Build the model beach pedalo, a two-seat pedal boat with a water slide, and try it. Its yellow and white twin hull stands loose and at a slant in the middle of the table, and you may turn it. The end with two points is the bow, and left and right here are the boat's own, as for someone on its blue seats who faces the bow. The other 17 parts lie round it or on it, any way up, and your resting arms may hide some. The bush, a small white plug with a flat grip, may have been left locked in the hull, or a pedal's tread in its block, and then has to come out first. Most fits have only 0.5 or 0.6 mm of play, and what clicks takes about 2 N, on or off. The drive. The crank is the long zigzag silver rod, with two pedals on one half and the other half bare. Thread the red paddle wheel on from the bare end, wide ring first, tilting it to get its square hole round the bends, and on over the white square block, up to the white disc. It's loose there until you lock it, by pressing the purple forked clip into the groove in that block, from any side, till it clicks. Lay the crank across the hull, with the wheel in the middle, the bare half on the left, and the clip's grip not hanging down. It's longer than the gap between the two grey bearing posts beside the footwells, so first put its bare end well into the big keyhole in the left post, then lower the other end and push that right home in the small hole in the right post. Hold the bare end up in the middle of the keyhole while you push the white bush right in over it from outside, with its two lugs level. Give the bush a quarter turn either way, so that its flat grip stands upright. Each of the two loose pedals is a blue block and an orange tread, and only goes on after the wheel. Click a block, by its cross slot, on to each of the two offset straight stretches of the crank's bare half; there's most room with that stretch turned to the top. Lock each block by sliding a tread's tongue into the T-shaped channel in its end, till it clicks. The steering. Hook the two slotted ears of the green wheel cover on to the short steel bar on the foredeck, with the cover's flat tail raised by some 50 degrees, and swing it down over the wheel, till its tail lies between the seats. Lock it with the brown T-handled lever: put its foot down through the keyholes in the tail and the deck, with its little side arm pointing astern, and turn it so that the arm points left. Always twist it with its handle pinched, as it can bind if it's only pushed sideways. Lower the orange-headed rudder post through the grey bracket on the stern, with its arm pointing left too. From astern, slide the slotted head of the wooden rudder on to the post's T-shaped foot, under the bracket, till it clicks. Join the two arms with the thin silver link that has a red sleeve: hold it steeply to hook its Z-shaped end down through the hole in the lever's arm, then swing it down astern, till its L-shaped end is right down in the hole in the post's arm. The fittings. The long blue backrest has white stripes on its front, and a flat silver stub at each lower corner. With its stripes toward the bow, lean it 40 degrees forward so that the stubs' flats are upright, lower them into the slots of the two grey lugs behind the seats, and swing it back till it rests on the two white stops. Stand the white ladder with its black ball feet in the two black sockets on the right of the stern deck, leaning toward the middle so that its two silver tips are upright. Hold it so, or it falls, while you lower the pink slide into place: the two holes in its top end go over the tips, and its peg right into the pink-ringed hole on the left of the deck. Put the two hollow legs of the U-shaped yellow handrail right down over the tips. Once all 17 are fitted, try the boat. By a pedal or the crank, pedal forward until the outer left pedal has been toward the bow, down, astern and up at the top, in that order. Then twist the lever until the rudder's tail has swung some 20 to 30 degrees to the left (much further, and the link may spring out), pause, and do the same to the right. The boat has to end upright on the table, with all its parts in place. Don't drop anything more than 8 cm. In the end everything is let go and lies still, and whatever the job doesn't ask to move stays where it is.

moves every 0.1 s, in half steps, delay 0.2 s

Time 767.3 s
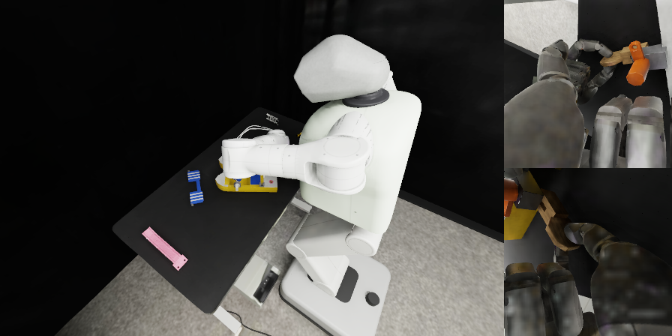C548 R555730445415552498503510599003e624631497 L547710440527593475479531593093e493623366

hold
hold
R496500500
R494500500
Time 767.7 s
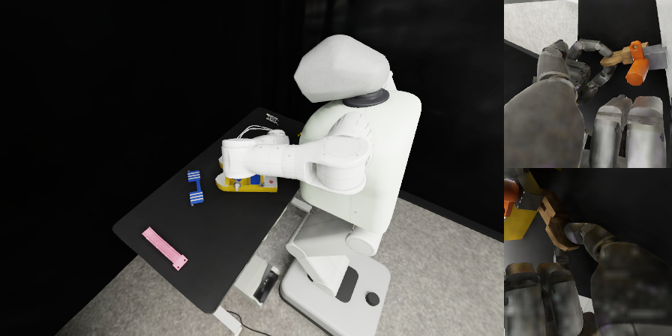C548 R555730445414552498504510599003e624631497 L547710440527593475479531593093e493623366

R494500500502500499500
R494498500
R492498501
R491500499
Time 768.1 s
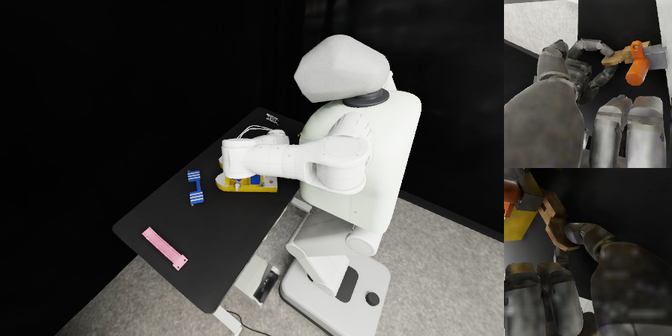C548 R554730445415552498503509600003e624632497 L547710440527593475479531593093e493623366

R491500499e509508495
R494500500e511508496
R497500499
R494500500
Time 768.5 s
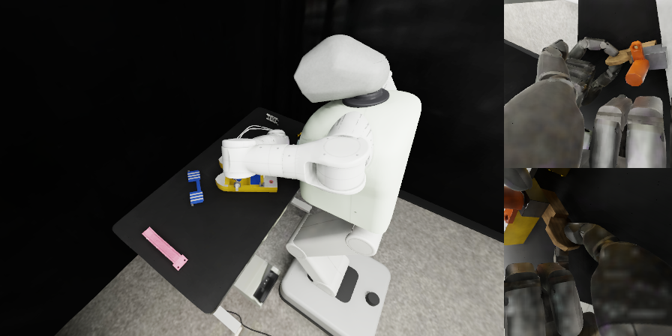C548 R552730445415552498503509600003e624632496 L547710440527593475479531593093e493623366

R492500501
R493500498
R496498500
hold
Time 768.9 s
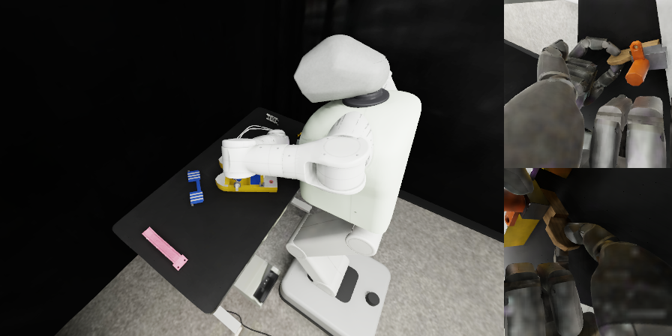C548 R551730445415552498503509600003e624633496 L547710440527593475479531593093e493623366

hold
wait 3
R500500500502500499522
R500500500502500499522
R500500500501500502514
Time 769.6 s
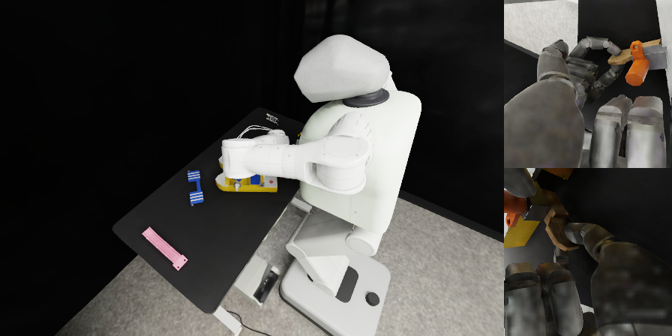C548 R551730445415552498503508600006e624633496 L547710440527593475479531593093e493623366

hold
hold
hold
hold
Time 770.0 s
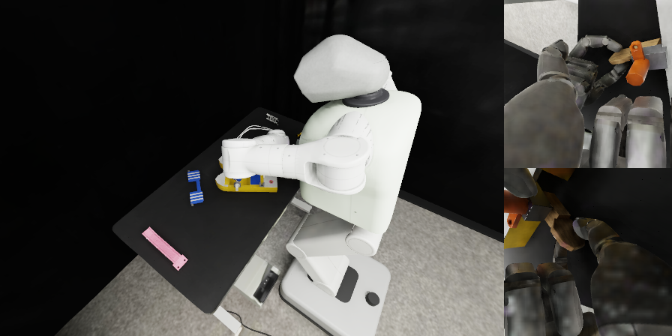C548 R551730445414552499503508600019e625632496 L547710440527593475479531593093e493623366

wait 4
R500488500
R500476500
R499478503
R499478503
R499474503
R499478503
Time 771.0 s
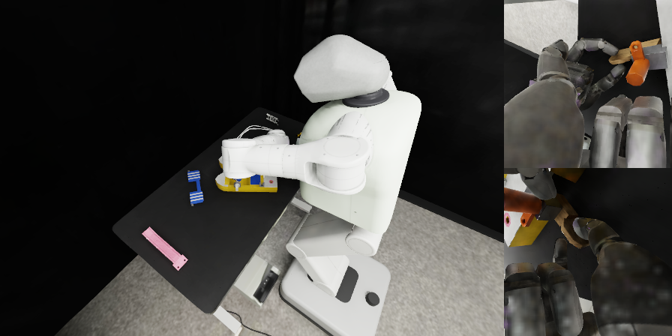C548 R551725445414552498503508600019e626630497 L547710440527593475479531593093e493623366

R499490503
hold
hold
hold
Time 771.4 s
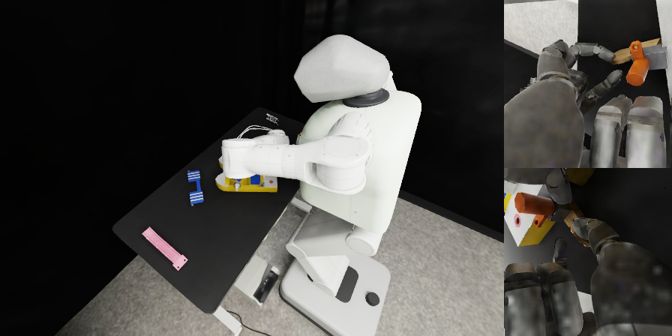C548 R551723445414552498503508600019e628628497 L547710440527593475479531593093e493623366

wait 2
R507492506502502499500
R514484514504502500500
R515482518506500500500
R515484518
R515484516504500500500
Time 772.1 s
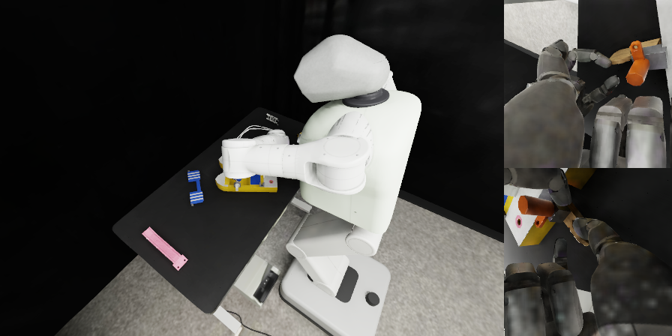C548 R553720447415552500504505600019e631626497 L547710440527593475479531593093e493623366

R516482515507500502500
R511488511
R505496518506502500500
R500500523509500501500
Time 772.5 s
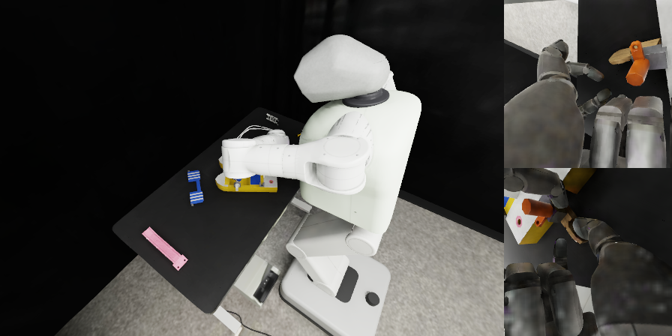C548 R556717450414551502504502600019e635622497 L547710440527593475479531593093e493623366

R500502528509500501500
R500502528511500500500
R500500528511500502500
R498500529510500503500
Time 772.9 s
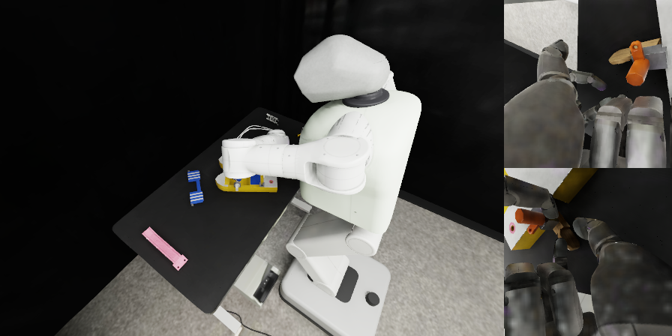C548 R556717456414551506504495600019e637620497 L547710440527593475479531593093e493623366

R498502529509500501500
R498500524509500501500
R501500525511500500511
R500500528511500500511
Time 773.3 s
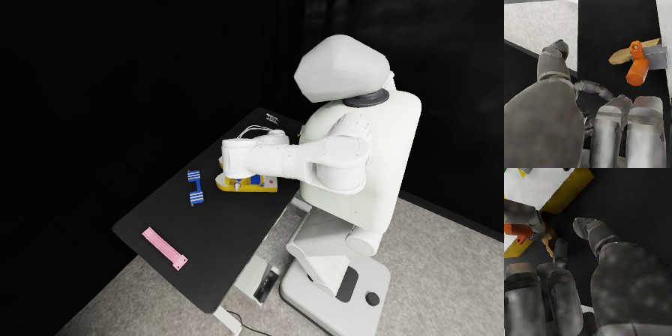C548 R556717461414550510504488599019e638619497 L547710440527593475479531593093e493623366

R500500528511500500506
R500500528511500500500
R500500528509500501500
R500500528509500501500
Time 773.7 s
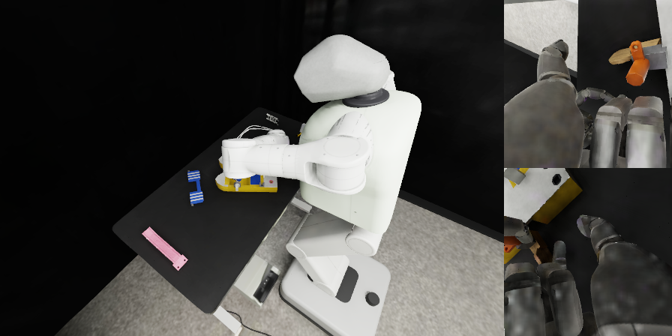C548 R556717467414549514505481598029e639618497 L547710440527593475479531593093e493623366

R500500528511500500500
R500502523509500501500
R500500523509500501500
R501498525511500500500
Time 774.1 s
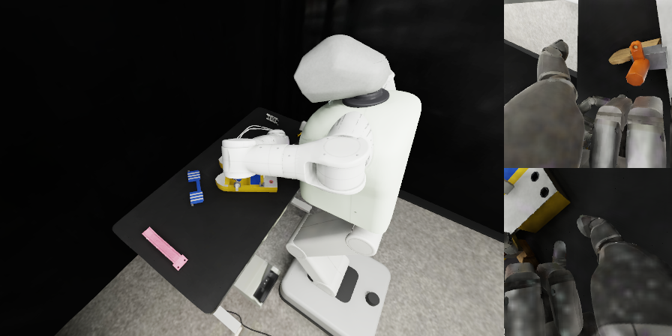C548 R556717473414548517505474596029e640617497 L547710440527593475479531593093e493623366

R501498530511500500500
R501500530511500500500
R502500527511500500500
R502498527511500500500
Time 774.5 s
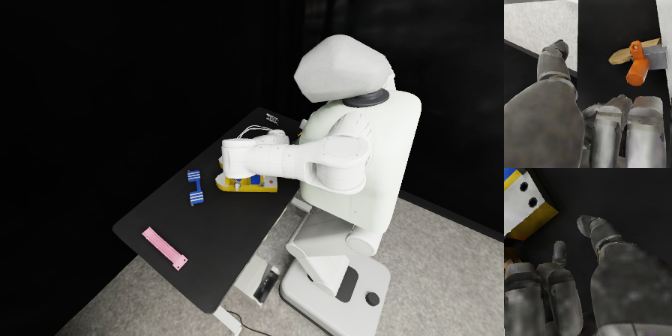C548 R556717479414546521505467594029e641616496 L547710440527593475479531593093e493623366

R502498529511500500500
R502498523509500501500
R501498521509500501500
R501498525511500500500
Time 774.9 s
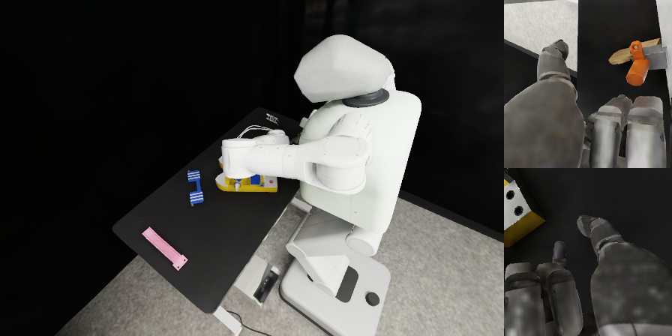C548 R556717484414545524505461592029e642615496 L547710440527593475479531593093e493623366

R501498530511500500500
R502498529511500500500
R502496529511500500500
R502496529511500500500
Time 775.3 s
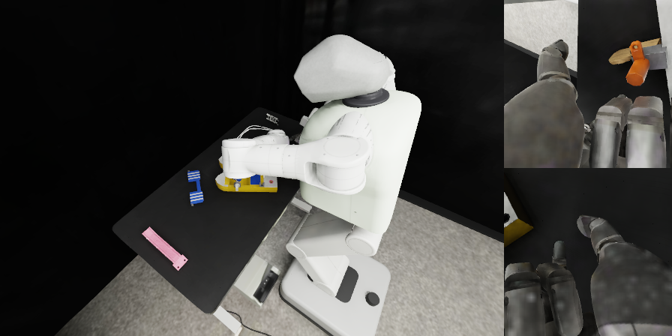C548 R557717490414543528505453588029e642615496 L547710440527593475479531593093e493623366

R502498527511500500500
R501498521508500499500
R501496521508500499500
R503496525511500500500
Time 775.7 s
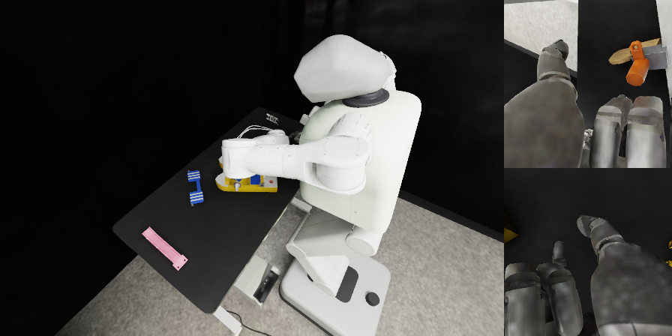C548 R557716495414541531505447585029e643614496 L547710440527593475479531593093e493623366

R504496526511500500500
R504496528510500498500
R502496529510500498500
R502494527511500500500
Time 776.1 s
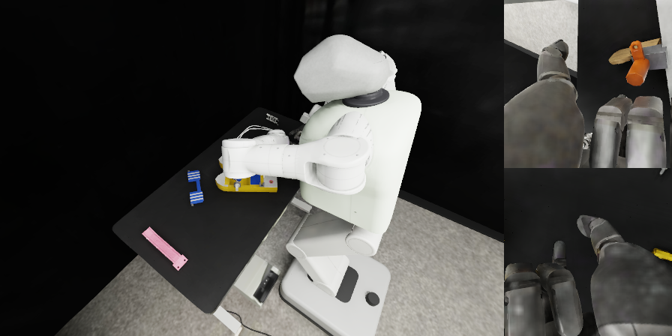C548 R558715501415539534505441581029e644613496 L547710440527593475479531593093e493623366

R504494526511500500500
R503496520508500499500
R501496521508500499500
R503494525511500500500
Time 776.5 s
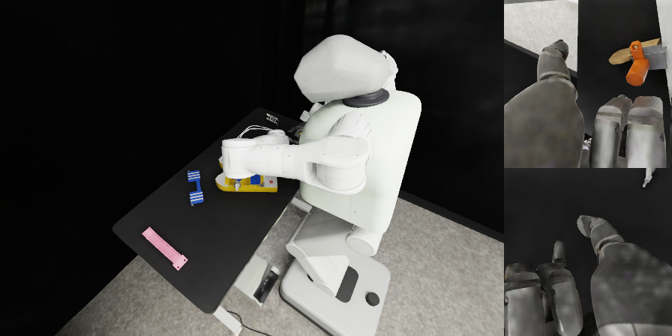C548 R559714505415537537505436577029e645613495 L547710440527593475479531593093e493623366

R504494528511500500500
R504494528510500498500
R504494526510500498500
R504494526511498500500
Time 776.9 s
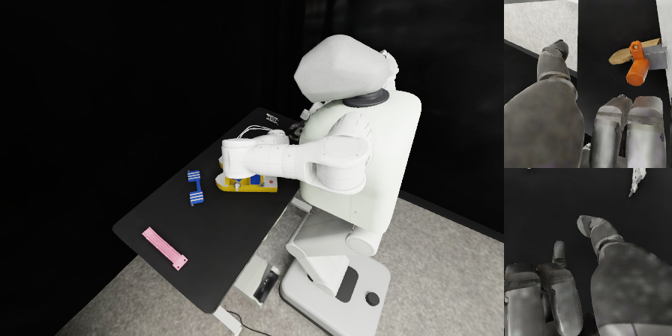C548 R559713511415535539505431572029e645612495 L547710440527593475479531593093e493623366

R502494527513498499500
R501494519508500499500
R503494518508500499500
R505494524510500498500
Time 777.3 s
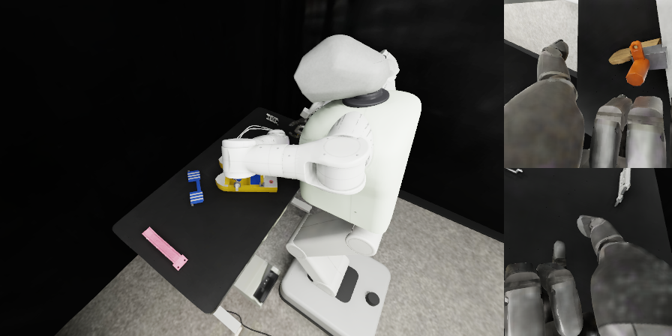C548 R560712517415533542504425566029e646612495 L547710440527593475479531593093e493623366

R504492526511500500500
R502490527511500500500
R502492527510500498500
R504492526510498498500
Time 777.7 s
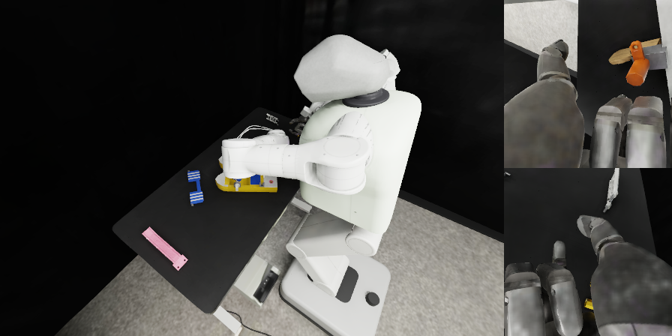C548 R561711522416530544504420560029e646612495 L547710440527593475479531593093e493623366

R504492526513498499500
R502494516508500499500
R502494516506500500500
R502492523510500498500
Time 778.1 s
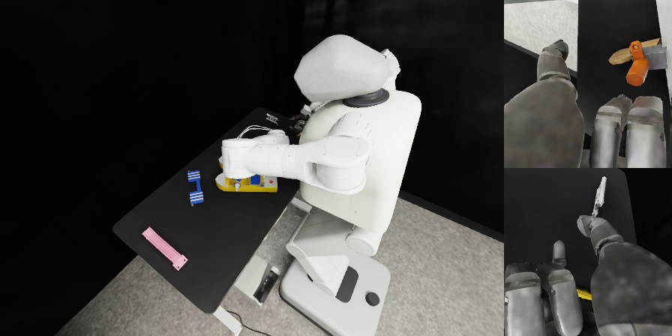C548 R562709527416528546502416554029e646611495 L547710440527593475479531593093e493623366

R502490527512498498500
R502490527510498498500
R503490525511498500500
R503490525513498499500
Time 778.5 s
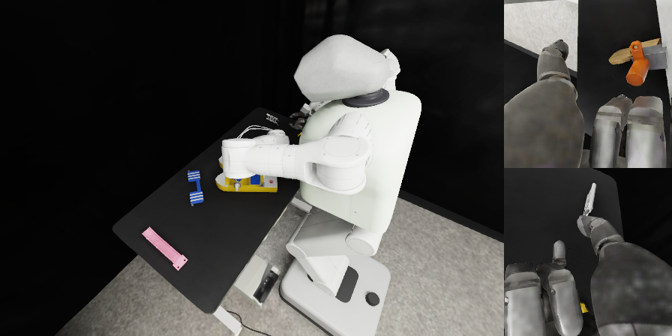C548 R562707532416525548501412548029e646611495 L547710440527593475479531593093e493623366

R501490525510500498500
R499490526510500498500
R498490524512498498500
R498488524512496498500
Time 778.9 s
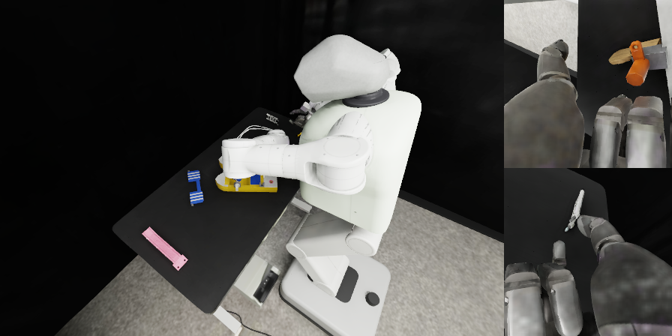C548 R563705538416522549500409541029e646611495 L547710440527593475479531593093e493623366

R499488526512498498500
R501490525512498498500
R498490524512498498500
R498492518508498499500
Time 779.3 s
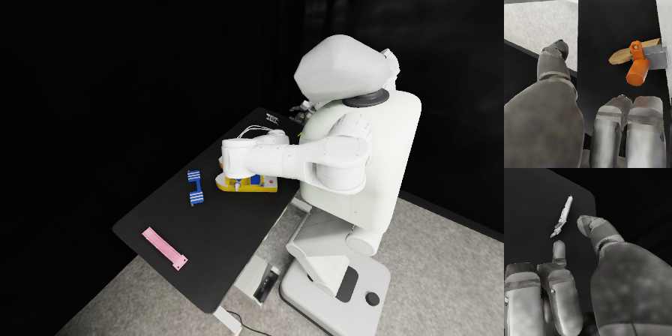C548 R563703543415519550497405533029e646611495 L547710440527593475479531593093e493623366

R496490519510496498500
R495488521512496498500
R494488524512496498500
R494488524512496498500
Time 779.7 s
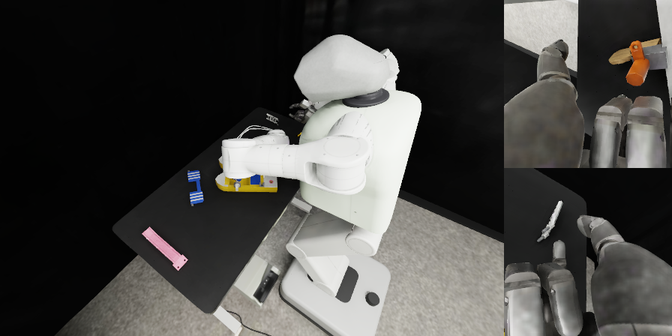C548 R563701547415517549496404526029e645611495 L547710440527593475479531593093e493623366

R494488524514496497500
R493490522511496496500
R491490521511494496500
R488488519513494495500
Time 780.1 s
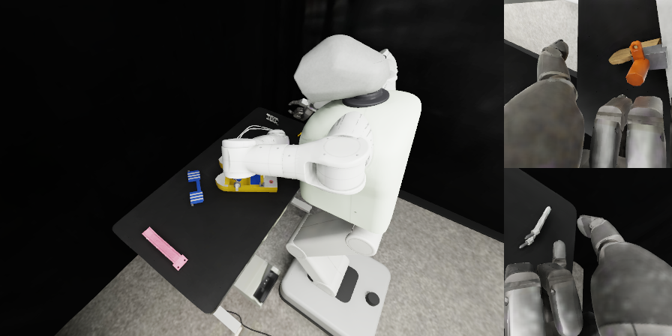C548 R562699552414514549493402517029e644612496 L547710440527593475479531593093e493623366

R486488520513494495500
R485488523513492495500
R486488520513492495500
R491492510507496497500
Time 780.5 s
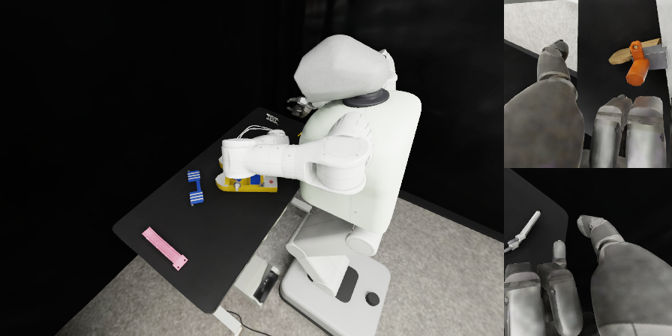C548 R559696558412513546488401506029e642612496 L547710440527593475479531593093e493623366

R489494511507496497500e485494506
R482492515511492494500
R473482519513490495500
R478490515512490493500
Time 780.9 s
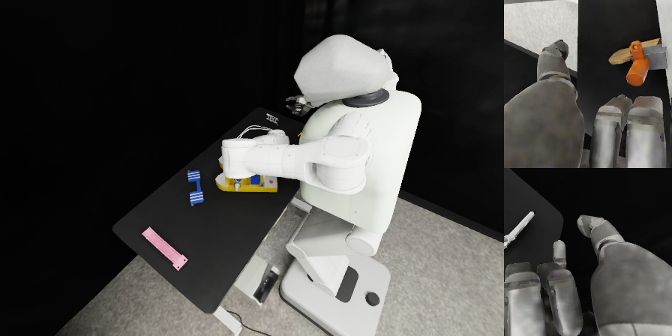C548 R557695560411513544485401500029e640612497 L547710440527593475479531593093e493623366

R483494511511492496500
R480494510511492494500
R476494509512490491500
R473494508512488491500
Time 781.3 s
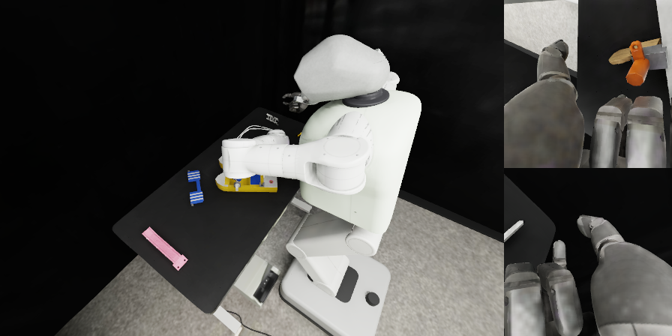C548 R552692564409513539481403488029e636612499 L547710440527593475479531593093e493623366

R475496507512488491500
R483498506509492495500
R480498503509492495500
R475498503510490492500
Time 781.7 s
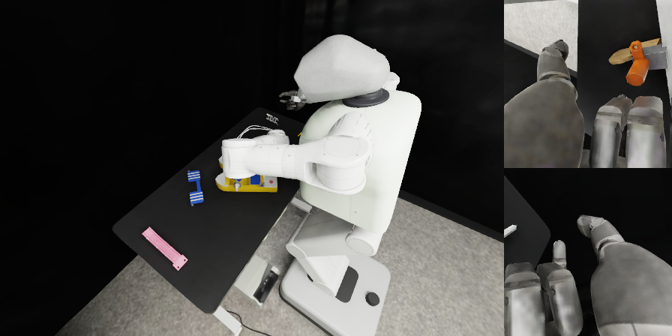C548 R548691566407515533477405479029e632613500 L547710440527593475479531593093e493623366

R471498502512488491500
R471498502511488489500
R481500501506492493500
R482500498507492495500
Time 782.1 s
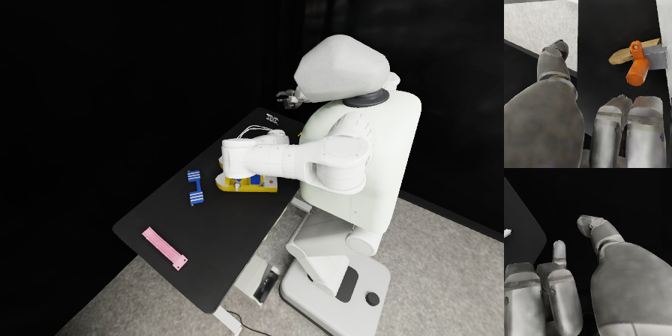C548 R543691566406518528473408471029e629613500 L547710440527593475479531593093e493623366

R476502498512490491500
R470500499513488489500
R471500498511488489500
R473502495511488489500
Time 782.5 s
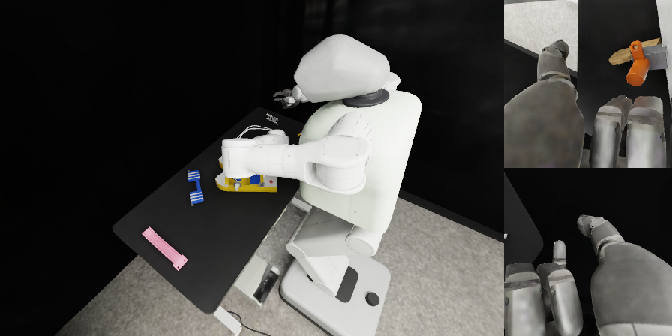C548 R538690567405523522470413461029e624614501 L547710440527593475479531593093e493623366

R472504494513486489500
R470504494513486489500
R474502495510488492500
R476504492510488492500
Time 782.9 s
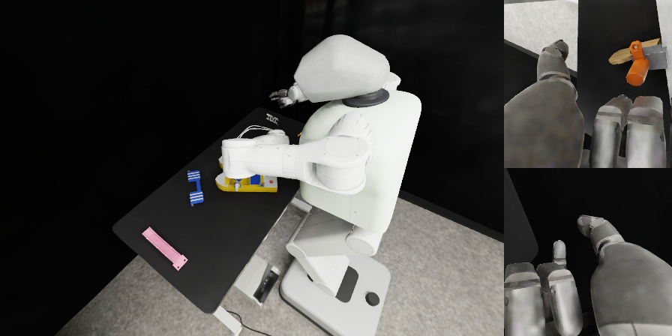C548 R533691566405528517468419452029e620614501 L547710440527593475479531593093e493623366

R473506491513488489500
R470506490515486488500
R477504491512488491500
R479504489510488492500e474492499
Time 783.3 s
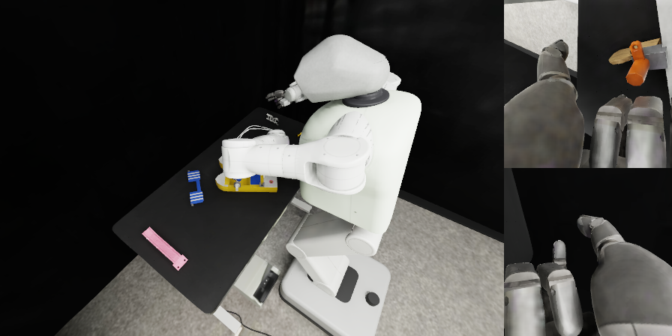C548 R527692564407534510467427440029e614614502 L547710440527593475479531593093e493623366

R476506488513486489500e470492499
R470504488513486489500
R479506491510490492500
R481506488510488492500
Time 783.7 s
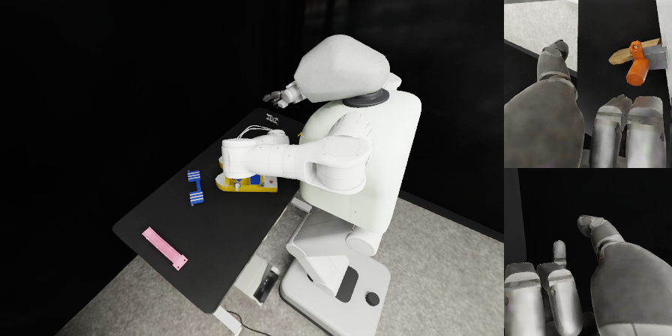C548 R522693562409540505467435431029e609613501 L547710440527593475479531593093e493623366

R480508486514486491500
R475508484515484490500
R482508487512488491500
R482508487510488492500
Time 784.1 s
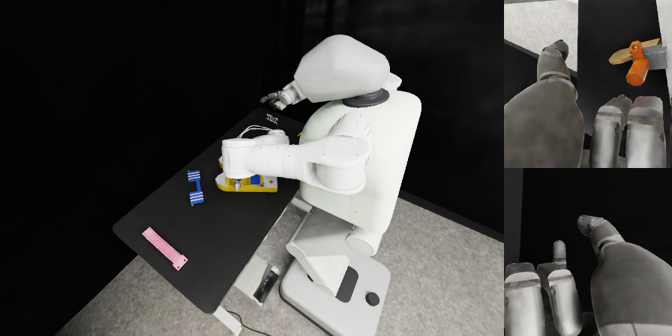C548 R518694560411546500470444423029e605613501 L547710440527593475479531593093e493623366

R481510484512486491500
R478510481514484491500
R484508485511488494500
R484508485511488494500
